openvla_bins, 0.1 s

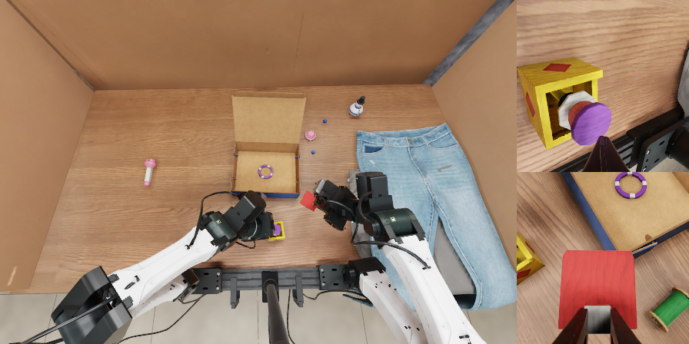R 175 92 685, -51 -3 86, 52 -80 29, 13. L 43 171 711, 62 23 75, 78 -31 -55, 0. Camera 826, -1 -36 -93

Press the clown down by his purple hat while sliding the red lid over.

123 140 126 127 125 122 0 129 129 130 128 130 126 0
